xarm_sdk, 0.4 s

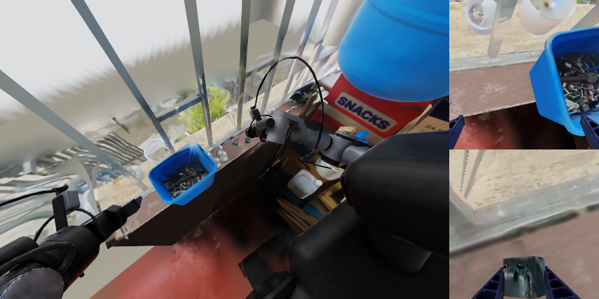R 547 -159 22, 64 -10 -76, -16 -99 0, 33. L 391 448 244, 59 -28 -76, -7 -95 29, 103. Camera 157 239 733, 44 -26 -86, -51 -86 -1
right.set_servo_cartesian([546.7, -158.8, 21.7, -179.9, -40.1, -9.1])
right.set_gripper_position(274)
left.set_servo_cartesian([391.2, 447.9, 243.5, 158.8, -35.7, 8.5])
left.set_gripper_position(850)

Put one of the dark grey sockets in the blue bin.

right.set_servo_cartesian([539.5, -140.9, 49.9, -179.0, -39.9, -8.0])
right.set_gripper_position(0)
left.set_servo_cartesian([391.2, 447.8, 243.6, 158.8, -35.8, 8.5])
